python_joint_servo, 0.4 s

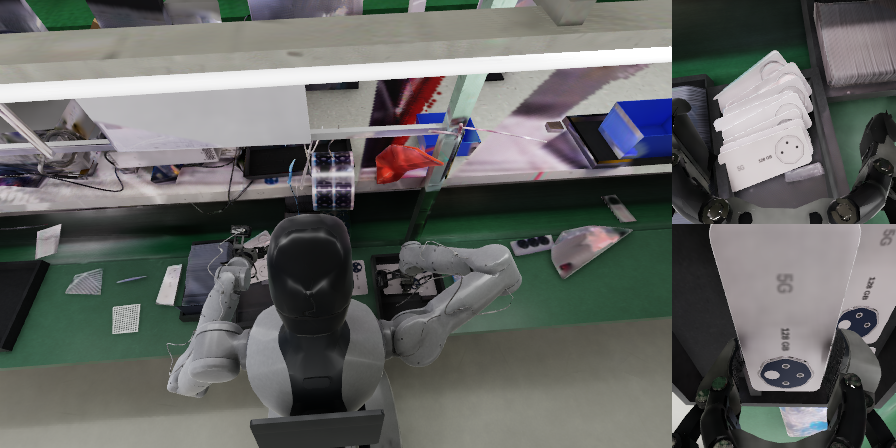R joints 35 -32 -69 -112 -37 -27 37, 305 -341 81, 0 0 -100, 100 -1 0, 71. L joints 89 -59 -82 -127 63 17 -56, 458 246 230, 81 -11 -57, -13 -99 0, 120. Camera -179 -50 1368, 53 -2 -85, -7 -100 -2
right.servo_j([0.615, -0.551, -1.201, -1.949, -0.645, -0.474, 0.653])
right.gripper.move(0.071)
left.servo_j([1.545, -1.028, -1.425, -2.210, 1.108, 0.297, -0.969])
left.gripper.move(0.120)

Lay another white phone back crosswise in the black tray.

right.servo_j([0.582, -0.556, -1.183, -1.935, -0.655, -0.462, 0.646])
right.gripper.move(0.061)
